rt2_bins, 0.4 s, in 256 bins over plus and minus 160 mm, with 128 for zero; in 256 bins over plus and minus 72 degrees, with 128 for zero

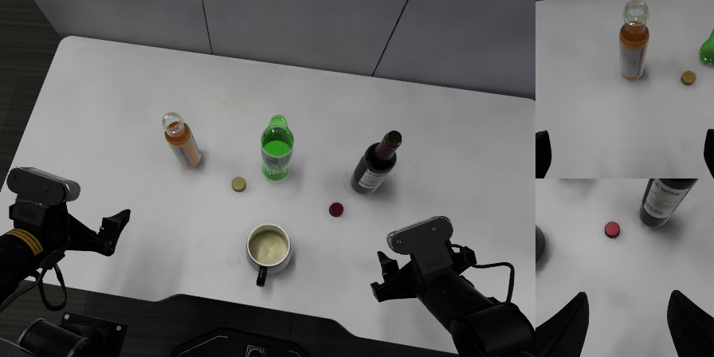R 232 -207 237, 50 21 -84, 49 -87 7, 52. L 215 268 268, 65 -12 -75, -17 -98 0, 99. Camera 99 -23 864, 33 6 -94, 17 -98 0

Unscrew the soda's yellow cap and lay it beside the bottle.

0 116 104 136 135 124 110 120 128 128 128 128 128 128 0
